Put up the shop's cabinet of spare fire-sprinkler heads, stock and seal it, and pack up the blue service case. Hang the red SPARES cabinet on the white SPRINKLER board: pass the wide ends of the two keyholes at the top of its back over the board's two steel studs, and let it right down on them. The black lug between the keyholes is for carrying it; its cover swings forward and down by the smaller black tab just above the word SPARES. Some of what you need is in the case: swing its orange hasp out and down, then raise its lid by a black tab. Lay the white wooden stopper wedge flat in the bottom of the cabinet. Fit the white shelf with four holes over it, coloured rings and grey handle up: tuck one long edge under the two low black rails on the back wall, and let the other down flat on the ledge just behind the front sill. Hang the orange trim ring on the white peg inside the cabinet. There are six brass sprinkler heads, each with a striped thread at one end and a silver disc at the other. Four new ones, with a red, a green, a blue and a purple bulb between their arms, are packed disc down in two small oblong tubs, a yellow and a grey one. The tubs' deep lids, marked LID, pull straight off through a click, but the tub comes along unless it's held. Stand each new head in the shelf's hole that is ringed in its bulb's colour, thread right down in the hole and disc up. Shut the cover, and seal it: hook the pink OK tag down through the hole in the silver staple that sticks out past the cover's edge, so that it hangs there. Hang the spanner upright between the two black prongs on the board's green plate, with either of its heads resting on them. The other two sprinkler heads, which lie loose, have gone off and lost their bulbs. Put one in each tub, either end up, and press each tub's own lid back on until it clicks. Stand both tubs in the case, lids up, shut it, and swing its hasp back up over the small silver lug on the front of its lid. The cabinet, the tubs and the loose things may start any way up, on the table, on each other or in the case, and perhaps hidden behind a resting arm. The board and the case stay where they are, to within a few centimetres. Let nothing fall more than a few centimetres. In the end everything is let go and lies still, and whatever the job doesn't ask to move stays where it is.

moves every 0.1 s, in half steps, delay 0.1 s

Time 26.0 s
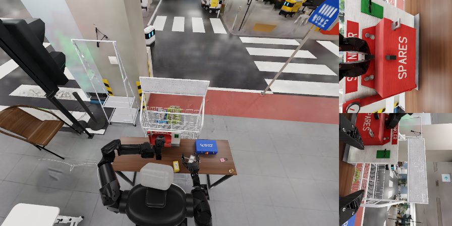C552 R545780366484505599599496517088e558765217 L484777398504565576400500506016e397722330

R521510541469480468460e620494565 L500504498498500500506
R524506546466478462464 L495484475498500498500
R522506546464478465474 L492462453499498496500
R522502538466476464485 L485464456496488482500
R524506528466476462495 L475480468493478469500
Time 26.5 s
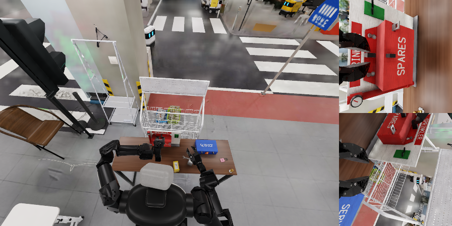C552 R550787374473543586590479539032e583762236 L482773392504565576400503503025e394722328

R523508514464478463500 L456500476490468461500
R519510502464478463500 L454506477489466455500
R520510498464476463500 L450508478488464453500
R522514495462476463500 L452508477488464451500
R525514493462478463500 L455508479488464451500
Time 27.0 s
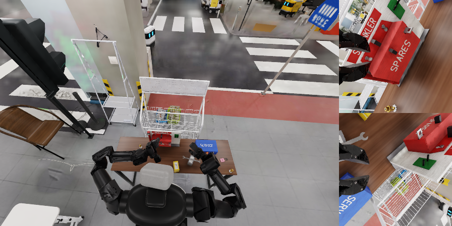C552 R555793373477578559570472565029e602748266 L471773387508569571412538473025e383729319

R523514491462478463500 L453508479486464452500
R525512481463478461500 L452508477486464454500
R524512468463478461500 L451506480488464453500
R523512452462476463500 L453508479488464453500e467524441
R523514444462476463500 L451506480488464453500e469520441
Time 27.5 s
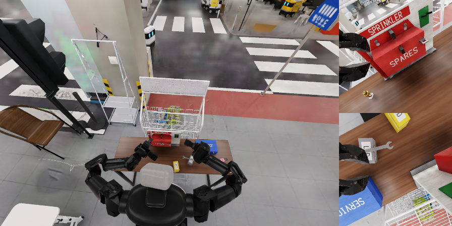C552 R560799365497597523547481586029e604727293 L458775383516572568448564443025e374734306

R521514444464480465500 L452506477488464451500
R520512447468480466500e457410578 L449504480488464453500
R518506461476486472500e458424562 L451504480488464453500
R518498478483488477500 L449500482490462453500
R510500490491494488500 L447500482490462453500
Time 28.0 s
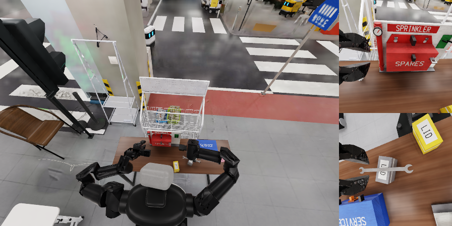C552 R563803351522598495529499596029e597709310 L446777378525571566500568427025e367739290

R505500497 L448500484490462453500
R503498504 L446500485490460453500
L443504483488460453500
L441504484488462451500
L443504483488462451500
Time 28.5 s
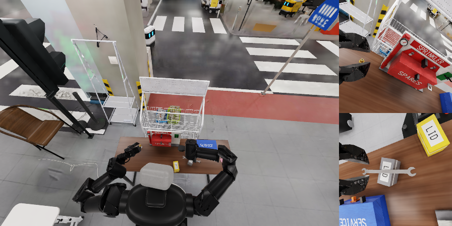C552 R564803350525597493527500596029e595707312 L435778374531566568545553428025e369751270

L441506484488460453500
L443506483488460453500
Re496484503 L448504486489464455500
Re497482505 L452502487491466459500
R501496506 L461500492493474467500
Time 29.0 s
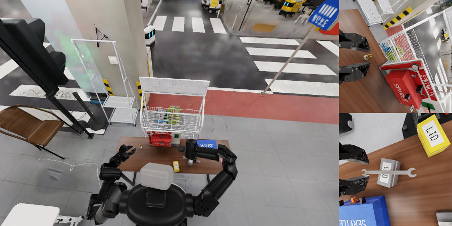C552 R564803350525596493527500596029e594706313 L421780369534560572584515448025e389769253

L470498494495480475500
R499502494 L482496500499488486500
R499502496 L496496501501496496500
hold
hold
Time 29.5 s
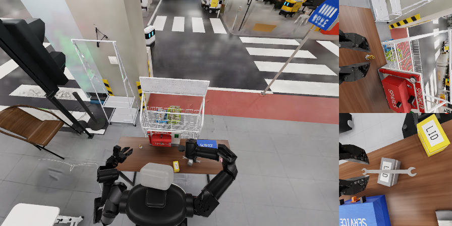C552 R564803350525596493527500596029e594705313 L416780368534557575591500459025e398773251

hold
hold
hold
R506520501
R513540503
